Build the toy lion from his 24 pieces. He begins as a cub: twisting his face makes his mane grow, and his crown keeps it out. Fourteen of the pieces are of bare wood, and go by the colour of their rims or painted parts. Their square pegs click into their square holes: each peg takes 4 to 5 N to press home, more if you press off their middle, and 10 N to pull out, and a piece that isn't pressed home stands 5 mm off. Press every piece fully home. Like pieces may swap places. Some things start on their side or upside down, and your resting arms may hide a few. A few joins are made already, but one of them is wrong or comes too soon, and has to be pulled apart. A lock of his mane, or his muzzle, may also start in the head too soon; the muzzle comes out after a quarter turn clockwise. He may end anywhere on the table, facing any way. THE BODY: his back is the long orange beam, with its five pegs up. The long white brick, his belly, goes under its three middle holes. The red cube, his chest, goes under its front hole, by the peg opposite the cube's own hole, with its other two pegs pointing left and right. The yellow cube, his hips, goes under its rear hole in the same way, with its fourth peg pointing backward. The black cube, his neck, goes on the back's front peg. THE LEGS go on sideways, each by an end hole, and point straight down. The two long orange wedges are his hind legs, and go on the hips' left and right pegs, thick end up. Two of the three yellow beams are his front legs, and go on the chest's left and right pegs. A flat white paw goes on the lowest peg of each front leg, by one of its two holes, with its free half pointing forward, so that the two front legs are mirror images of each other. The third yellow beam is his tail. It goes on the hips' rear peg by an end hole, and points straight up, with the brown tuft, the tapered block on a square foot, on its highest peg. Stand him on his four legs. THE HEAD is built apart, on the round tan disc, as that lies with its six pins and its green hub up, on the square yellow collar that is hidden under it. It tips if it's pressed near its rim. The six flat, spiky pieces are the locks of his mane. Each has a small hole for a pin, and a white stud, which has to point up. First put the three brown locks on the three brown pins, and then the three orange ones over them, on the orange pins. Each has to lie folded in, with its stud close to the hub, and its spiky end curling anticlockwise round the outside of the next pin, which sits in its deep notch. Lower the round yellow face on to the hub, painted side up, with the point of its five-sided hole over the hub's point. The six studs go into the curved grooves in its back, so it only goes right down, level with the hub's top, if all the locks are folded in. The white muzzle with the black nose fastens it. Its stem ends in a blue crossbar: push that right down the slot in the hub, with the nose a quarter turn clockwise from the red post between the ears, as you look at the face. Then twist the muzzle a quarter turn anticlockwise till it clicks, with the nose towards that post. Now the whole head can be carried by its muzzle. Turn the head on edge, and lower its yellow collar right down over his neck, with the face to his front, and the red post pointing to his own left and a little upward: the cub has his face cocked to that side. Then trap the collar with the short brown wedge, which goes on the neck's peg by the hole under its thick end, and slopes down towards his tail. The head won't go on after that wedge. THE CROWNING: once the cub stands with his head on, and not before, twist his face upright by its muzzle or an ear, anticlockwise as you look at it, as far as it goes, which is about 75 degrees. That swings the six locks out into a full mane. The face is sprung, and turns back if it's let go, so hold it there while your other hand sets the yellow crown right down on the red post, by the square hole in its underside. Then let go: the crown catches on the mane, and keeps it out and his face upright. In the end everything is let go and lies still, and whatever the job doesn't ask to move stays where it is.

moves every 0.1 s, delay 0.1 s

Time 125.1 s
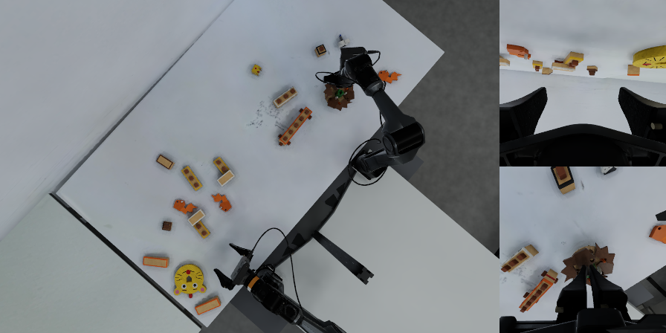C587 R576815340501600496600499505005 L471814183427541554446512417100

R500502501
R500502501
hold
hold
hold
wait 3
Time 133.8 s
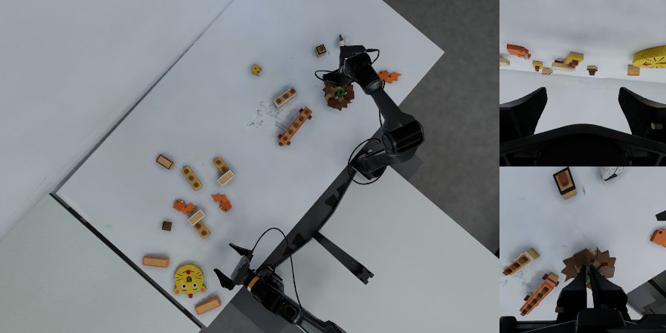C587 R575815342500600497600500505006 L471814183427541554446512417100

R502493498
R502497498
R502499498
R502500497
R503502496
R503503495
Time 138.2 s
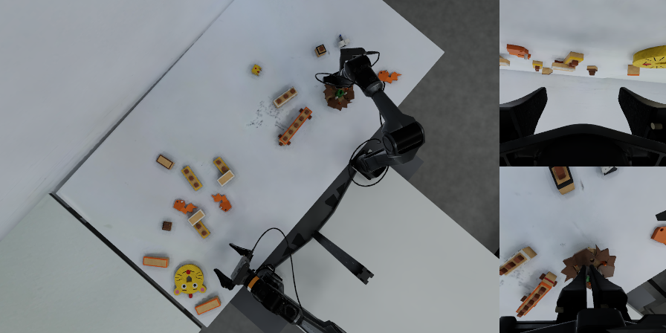C587 R576817341501600497600499505006 L471814183427541554446512417100

R500504501
R500504501
R500503501
R500502501
R500502501
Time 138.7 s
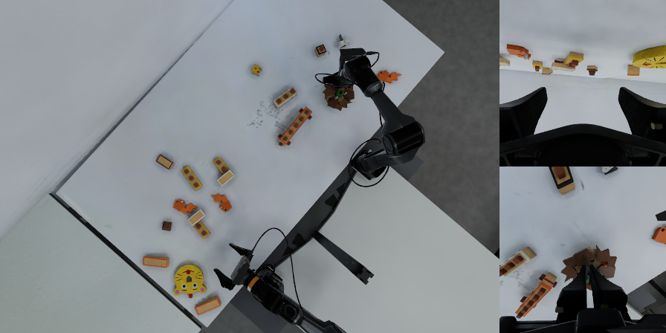C587 R576818341501600498600499505006 L471814183427541554446512417100

R500502501
R500502501
R500502501
R500502501
R500502501
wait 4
R500501500
R500502501
R500504500
R500505500
R500505500
R500506500
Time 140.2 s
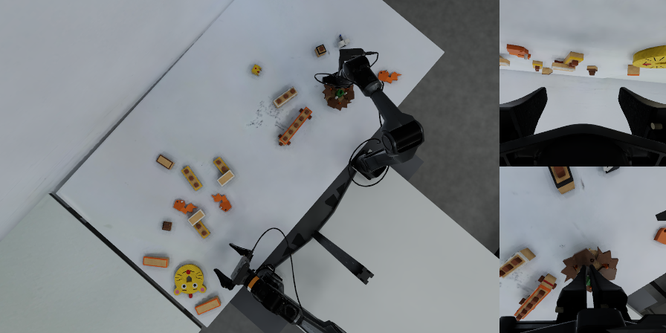C587 R576819341501600497600499505006 L471814183427541554446512417100

R500504500500498501495
R500503500501495501495
R500502499500496501495
R500502499
hold
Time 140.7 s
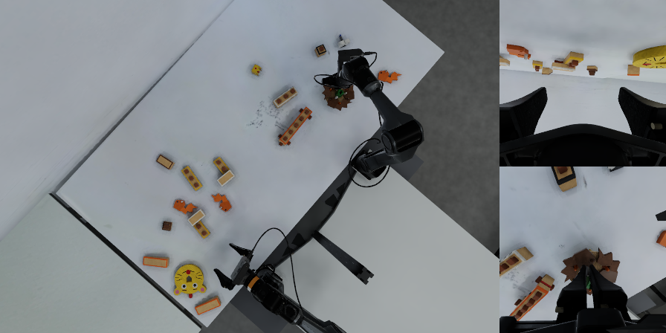C587 R576821341501600498600499509006 L471814183427541554446512417100

hold
hold
hold
hold
hold
hold
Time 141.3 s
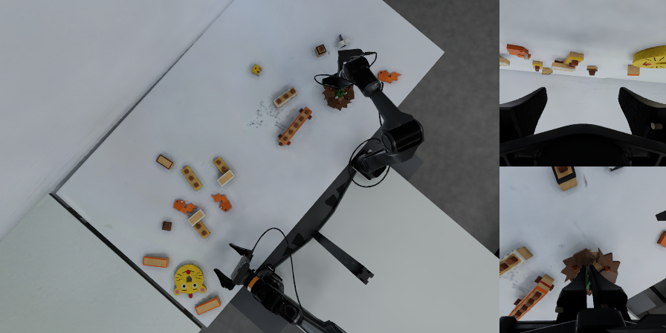C587 R576821341501600497600500509006 L471814183427541554446512417100

hold
R500499500501500500519
R500499500501500500519
R500499500500500500513
hold
R500498500
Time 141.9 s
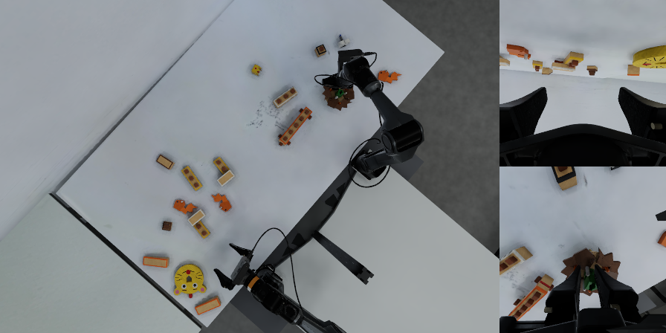C587 R576821341501600497600500509023 L471814183427541554446512417100

R500498500
R501485501501500500500
R502471502502501500500
R508464507504505501500
R514463511505509502500
R523475516504515502500
R529485519502519501500
